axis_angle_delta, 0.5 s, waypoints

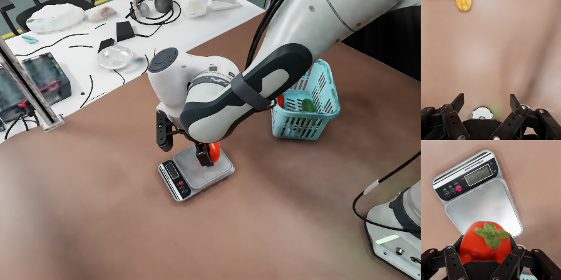R 483 -289 80, -15 -22 -96, 82 -58 0, 81. L 496 547 479, -10 -2 -99, 19 -98 0, 88. Camera 149 2 739, 45 -40 -80, -66 -75 0

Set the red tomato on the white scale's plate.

right position: 1.2 0.7 -0.6; rotation: 0.93 -0.37 0.00 1.6; gripper: 4.2
